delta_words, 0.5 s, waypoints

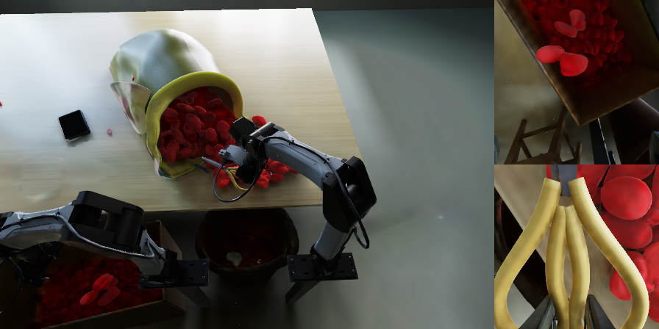R 1 760 450, -20 98 10, 45 0 89, 22. L -530 778 192, -16 99 4, 28 1 96, 95. Camera 898, 0 83 55, 100 0 0

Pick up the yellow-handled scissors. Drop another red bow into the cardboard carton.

R right 1 down 6 tipnear 1 cw 1 tipright 1 close 6 L up 14 away 5 cw 1 tipright 1 open 1
